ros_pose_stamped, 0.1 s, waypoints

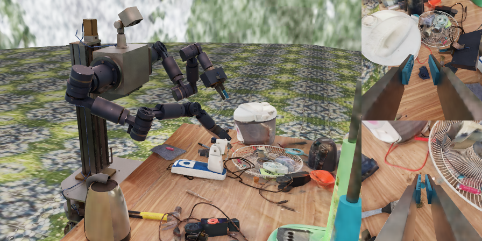R 573 33 52, 46 47 -75, 72 -69 0, 8. L 506 185 266, 59 -20 -78, -33 -94 0, 26. Camera 950 -1740 846, -32 88 -34, 94 34 0
right_pose: {position: {x: 0.5725, y: 0.0326, z: 0.0523}, orientation: {x: -0.862, y: -0.365, z: -0.323, w: 0.138}}
right_gripper: {position: 0.0081}
left_pose: {position: {x: 0.5056, y: 0.1846, z: 0.2656}, orientation: {x: 0.930, y: -0.157, z: 0.327, w: 0.053}}
left_gripper: {position: 0.0262}

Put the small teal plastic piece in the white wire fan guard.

right_pose: {position: {x: 0.5710, y: 0.0319, z: 0.0499}, orientation: {x: -0.862, y: -0.366, z: -0.322, w: 0.139}}
right_gripper: {position: 0.0023}
left_pose: {position: {x: 0.5056, y: 0.1839, z: 0.2652}, orientation: {x: 0.930, y: -0.157, z: 0.327, w: 0.055}}
left_gripper: {position: 0.0252}
